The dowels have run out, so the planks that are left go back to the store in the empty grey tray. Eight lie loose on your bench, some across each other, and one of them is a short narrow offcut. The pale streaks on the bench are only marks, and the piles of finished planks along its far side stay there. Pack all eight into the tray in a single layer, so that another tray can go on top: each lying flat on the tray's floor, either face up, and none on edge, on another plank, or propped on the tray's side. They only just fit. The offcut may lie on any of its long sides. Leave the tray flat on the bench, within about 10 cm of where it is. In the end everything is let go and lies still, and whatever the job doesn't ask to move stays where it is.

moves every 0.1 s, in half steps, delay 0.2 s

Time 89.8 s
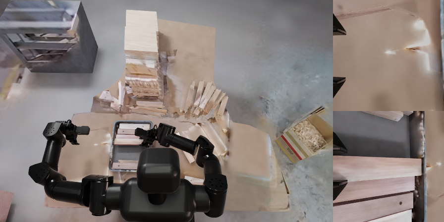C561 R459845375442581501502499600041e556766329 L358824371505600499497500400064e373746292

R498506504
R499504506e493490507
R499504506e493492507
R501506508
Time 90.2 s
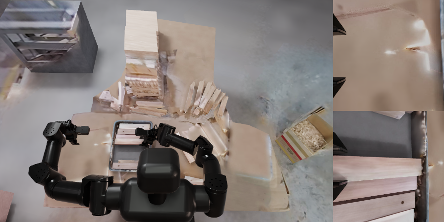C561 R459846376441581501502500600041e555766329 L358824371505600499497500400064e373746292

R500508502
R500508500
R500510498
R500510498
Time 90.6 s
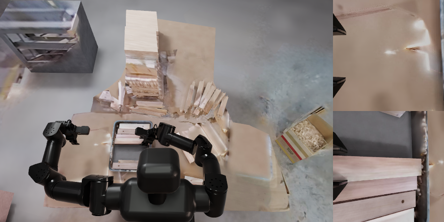C561 R459847377441581501501500600041e554765329 L358824371505600499497500400064e373746292

R500510498
R500510498
R500500500
R500500500
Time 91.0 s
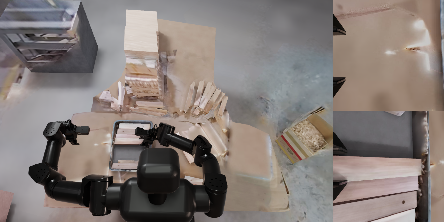C561 R459848377441581501501500600041e553765329 L358824371505600499497500400064e373746292

hold
hold
hold
hold
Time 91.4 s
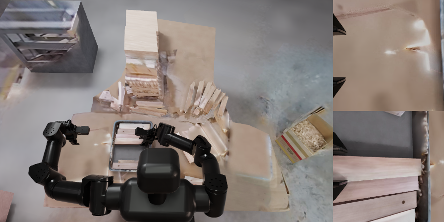C561 R458848377441581501501500600041e553765329 L358824371505600499497500400064e373746292

R500500500500500502514
R500500500500500502511
R502502500500500500508
hold
hold
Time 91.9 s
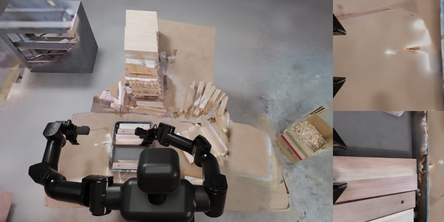C561 R458847377441581501501500600050e553765329 L358824371505600499497500400064e373746292

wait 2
R502484500500504500500
R502466500500506498500
R508448501500510500508
R517440504502512500508
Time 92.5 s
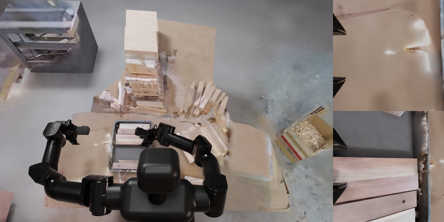C561 R459846377442581502503500600051e554765329 L358824371505600499497500400064e373746292

R543456506500516500508
R557470504500518500500
R571486503500520498500
R568488499500520498500
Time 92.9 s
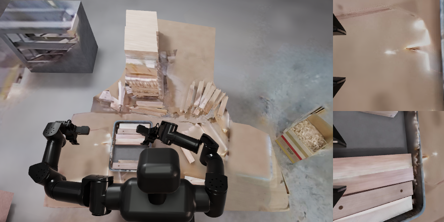C561 R465837378443582508513500599059e563764330 L358824371505600499497500400064e373746292

R568490501500520498500
R568490499498520500500
R568490499498520500500
R570492499500520498500
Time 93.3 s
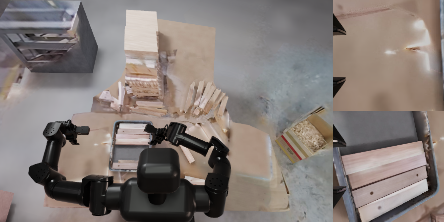C561 R479835378446583515527499596060e574765325 L358824371505600499497500400064e373746292

R570492495500520498505e544518457
R570494493498520498505e541520453
R567496489498520500505
R569496485498520500500
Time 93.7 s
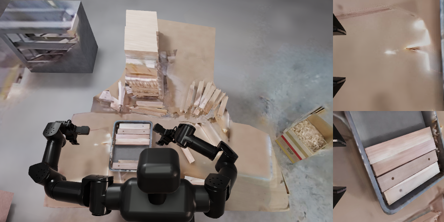C561 R493834378451584522540499592062e584767319 L358824371505600499497500400064e373746292

R570498481498522498500
R568498479498522498500
R564498473498522498500
R565502471498522498500
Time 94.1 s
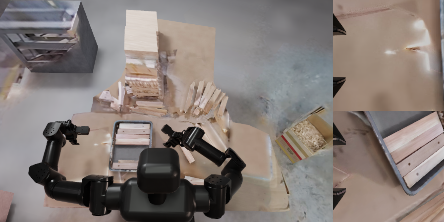C561 R507833375455585528553500585066e592769309 L358824371505600499497500400064e373746292

R563502465498522498500
R564504463498522498500
R560506459498522498500
R560508458498522498500e523508429
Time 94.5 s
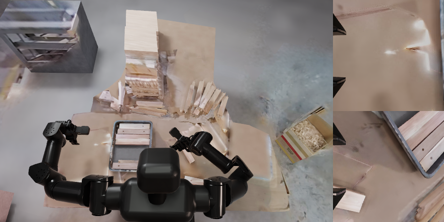C561 R520833369462586534566499575066e599770299 L358824371505600499497500400064e373746292

R558508456496522500500e521506427
R560508456496522500500
R556506460498522498500
R547506465498518498500
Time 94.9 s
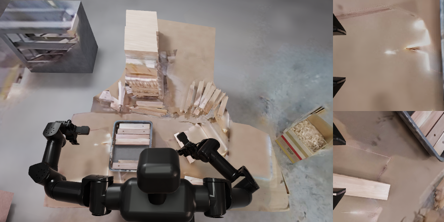C561 R532834362468587538577500564066e604771286 L358824371505600499497500400064e373746292

R535504470498514500500
R522502484498508500500
R517502486498506500500
R519502488500506498500
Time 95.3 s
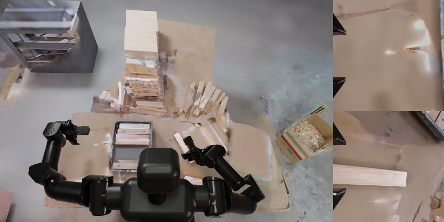C561 R540835356473587540583500555066e607770276 L358824371505600499497500400064e373746292

R519502486500508498500
R515500488500506500500
R511500493
R509500493500504500500
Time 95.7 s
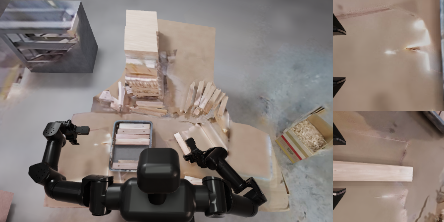C561 R543836353476588541586500551066e608769273 L358824371505600499497500400064e373746292

R509500493
R507500493500504500500
R510500495
R506498495500502500500
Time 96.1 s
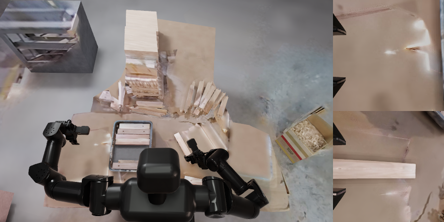C561 R546836352477588542587500549066e609768271 L358824371505600499497500400064e373746292

R504498498
hold
hold
hold
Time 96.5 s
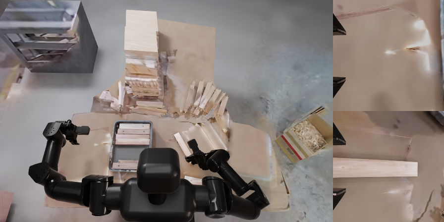C561 R547836351478588542588500548066e610767270 L358824371505600499497500400064e373746292

hold
R495520511
R490540521
R489532513
R491528511498502500500
R493530513
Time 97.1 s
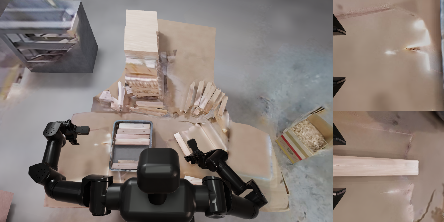C561 R546840353478588542588499548066e608769271 L358824371505600499497500400064e373746292

R491532511
R493520507
R494518503
R496518502
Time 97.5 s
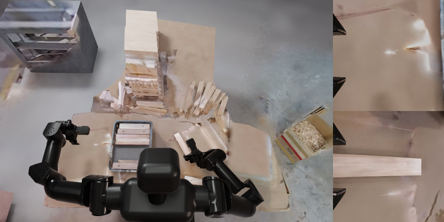C561 R545846356478588542588499547066e606772273 L358824371505600499497500400064e373746292

R498518500
R498514500
R496512500
R496512500
